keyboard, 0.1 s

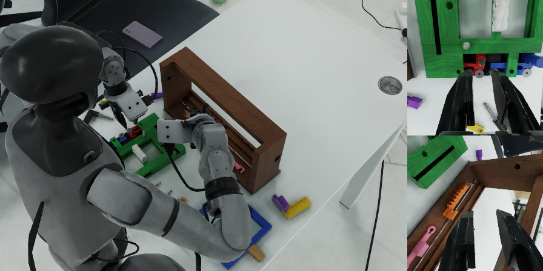R -25 909 642, -23 63 74, -2 -77 64, 24. L -175 988 682, 18 96 -23, -80 0 -61, 20. Camera 1054, 0 84 55, 100 0 0

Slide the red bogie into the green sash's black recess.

L> a1 r4 w1 z11
